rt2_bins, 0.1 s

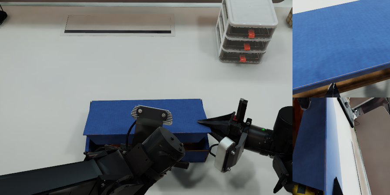R 347 -135 114, 44 89 -15, 40 -4 92, 3. L 298 -17 102, 69 -17 -71, -23 -97 0, 0. Camera 11 -7 698, 58 0 -82, 0 -100 0

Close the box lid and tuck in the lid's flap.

0 127 128 125 124 121 129 255 128 128 126 128 128 128 255
